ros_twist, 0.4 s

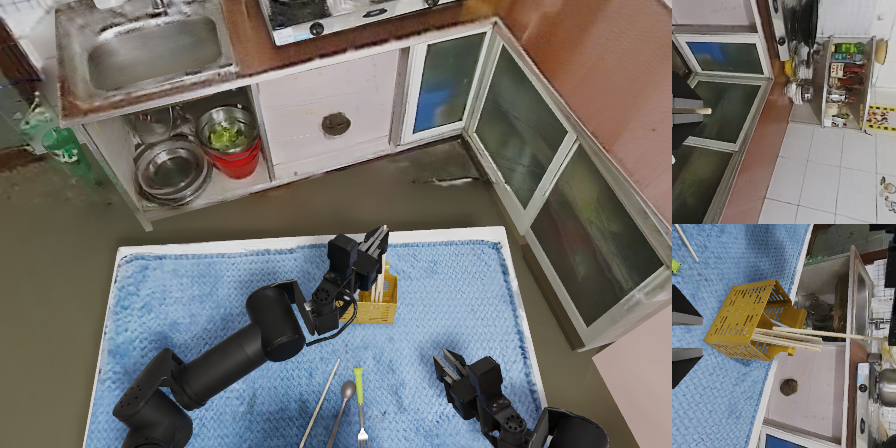R 360 -187 236, 75 43 -50, 49 -87 0, 18. L 579 -58 349, 83 -52 -18, -51 -85 12, 4. Camera 67 10 1285, 50 2 -87, 3 -100 -1

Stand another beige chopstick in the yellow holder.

right_twist: {linear: {x: 0.000, y: 0.000, z: 0.000}, angular: {x: 0.00, y: 0.00, z: 0.00}}
right_gripper: {position: 0.018}
left_twist: {linear: {x: -0.026, y: 0.002, z: -0.145}, angular: {x: 0.01, y: -0.09, z: 0.01}}
left_gripper: {position: 0.000}
